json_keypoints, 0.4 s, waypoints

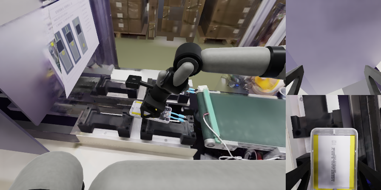R 380 41 269, 9 39 -92, 96 -27 -1, 67. L 162 463 503, 91 25 -32, -34 3 -94, 89. Base. Camera 62 59 676, 69 -1 -72, 0 -100 1
{"right": {"points": [369.1, -5.0, 378.8, 338.4, 52.9, 269.3, 422.2, 29.7, 268.0]}, "left": {"points": [52.6, 432.4, 541.0, 143.9, 464.2, 451.4, 180.6, 461.2, 554.0]}, "base": [0.0, 0.0, 0.000]}

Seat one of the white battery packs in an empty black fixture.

{"right": {"points": [368.7, 110.6, 370.9, 336.2, 163.9, 261.8, 410.3, 153.8, 260.5]}, "left": {"points": [52.6, 432.4, 541.2, 143.8, 464.2, 451.6, 180.5, 461.2, 554.2]}}
